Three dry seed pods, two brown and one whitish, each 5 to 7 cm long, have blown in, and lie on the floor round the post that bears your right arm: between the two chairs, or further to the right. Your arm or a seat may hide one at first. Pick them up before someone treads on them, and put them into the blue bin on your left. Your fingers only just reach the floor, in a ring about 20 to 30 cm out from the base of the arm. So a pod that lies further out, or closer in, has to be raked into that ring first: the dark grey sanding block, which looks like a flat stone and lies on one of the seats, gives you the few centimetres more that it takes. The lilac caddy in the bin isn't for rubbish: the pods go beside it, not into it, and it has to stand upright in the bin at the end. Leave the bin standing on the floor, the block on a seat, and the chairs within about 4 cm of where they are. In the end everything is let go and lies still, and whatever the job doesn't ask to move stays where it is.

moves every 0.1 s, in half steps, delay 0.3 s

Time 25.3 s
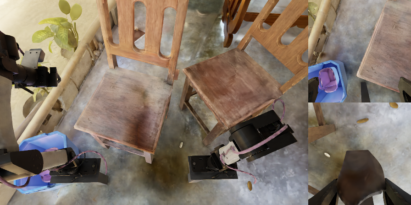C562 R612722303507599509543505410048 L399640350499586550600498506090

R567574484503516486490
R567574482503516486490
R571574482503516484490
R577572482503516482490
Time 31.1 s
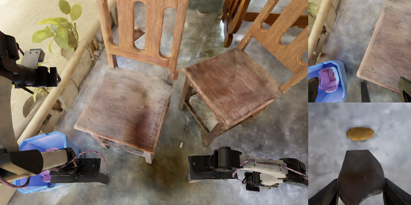C562 R652816274525597502495504400048 L399640350499586550600498507090

R494518498
R496514496
R500508496
R498502498
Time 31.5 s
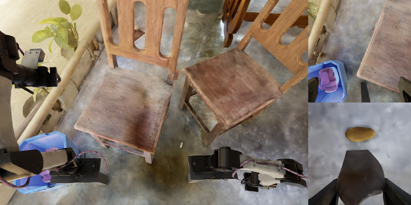C562 R651820274525597502495504400048 L399640350499586550600498507090

R496500498
R494500500
R494500498
R496500498
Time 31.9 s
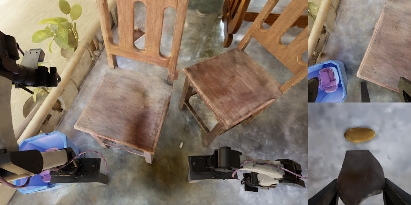C562 R652821274526597502494504400048 L399640350499586550600498507090

hold
hold
hold
hold
hold
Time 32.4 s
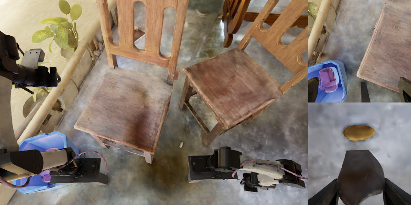C562 R651821273524597502494504400048 L399640350499586550600498507090

R518498497500504500490
R536498494498508502490
R561498489496514504490
R571498488494518506490
R565508490491520512490
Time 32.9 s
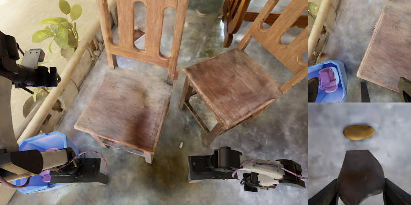C562 R652821273524597502493504400048 L399640350499586550600498507090

R550522495491520516490
R516548503493514518490
R484568507495508520490
R458574506497504520490
